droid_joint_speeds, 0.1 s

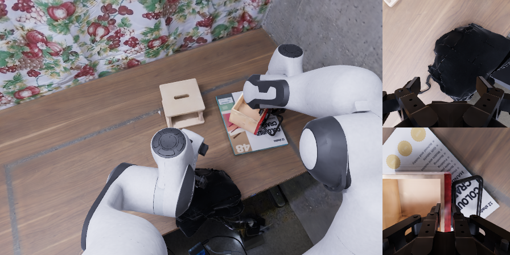R joints -19 21 -2 -121 2 142 -12, 540 -464 98, 0 0 -100, -83 -56 0, 15. L joints -5 -3 -34 -141 -7 147 -26, 398 -73 193, 10 -13 -99, -79 -61 0, 85. Camera 105 37 1043, 45 -20 -87, -41 -91 0

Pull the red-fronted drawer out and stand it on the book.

[0.04, 0.01, -0.02, 0.07, -0.04, -0.13, 0.05, 0.50, -0.03, 0.44, -0.14, 0.30, 0.54, 0.08, -0.58, 0.00]
